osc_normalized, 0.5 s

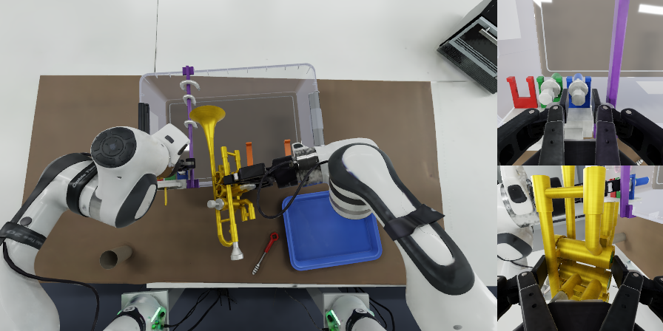R 489 45 307, -21 96 -19, -14 -22 -97, 76. L 543 209 185, 2 -1 -100, 9 -100 1, 30. Camera 460 4 891, 13 -1 -99, 1 -100 1

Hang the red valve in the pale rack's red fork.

[0.000, 0.000, 0.000, 0.000, 0.000, 0.000, 0.19, -0.126, -0.109, 0.437, -0.175, -0.145, -0.434, 0.36]
